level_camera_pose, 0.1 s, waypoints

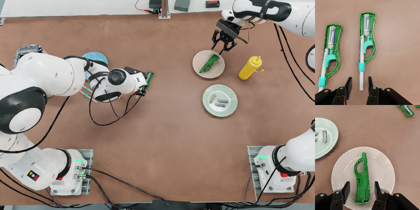R 324 933 651, -36 86 -36, -71 -1 70, 51. L -140 993 417, 9 97 22, 93 0 -37, 34. Camera 1050, -2 95 32, 100 2 0
R581733413464586464429499570051 L465748354509597522593500463034

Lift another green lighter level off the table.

R581733413465586464428500570052 L466751356509597522593500463034
